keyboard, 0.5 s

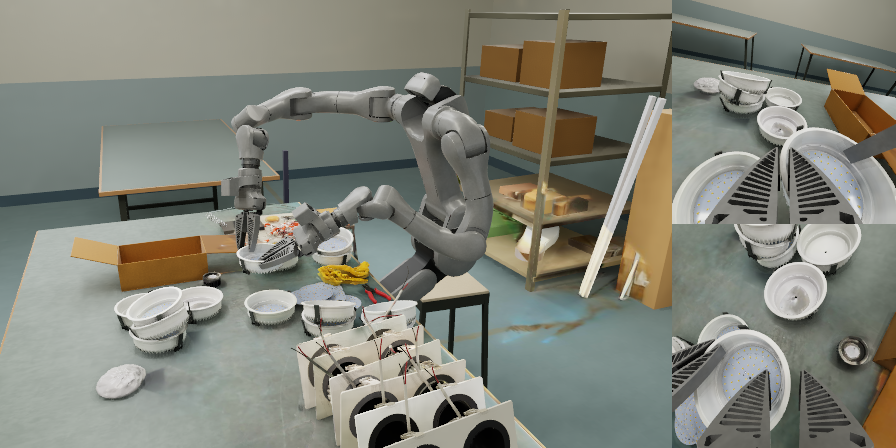R -273 683 1668, -4 92 -38, -75 22 62, 40. L -208 687 1560, -86 49 -15, -28 -21 94, 12. Camera 823, 0 34 94, 100 0 0

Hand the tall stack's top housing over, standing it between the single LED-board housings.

R> d1 f4 x40 L> x12
